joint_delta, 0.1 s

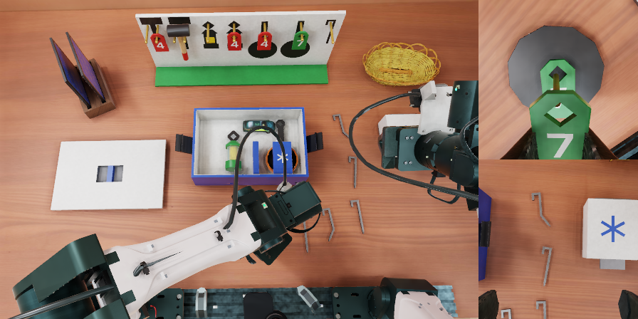R joints -3 65 62 -56 -2 -4, 279 -259 216, 50 2 -87, 3 -100 0, 81. L joints -63 95 58 -50 1 -18, 132 -9 69, 1 -7 -100, -70 -72 4, 29. Camera 56 26 795, 32 1 -95, -1 -100 -1

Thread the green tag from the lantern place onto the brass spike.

R500500500500500500499 L503536501504500498471
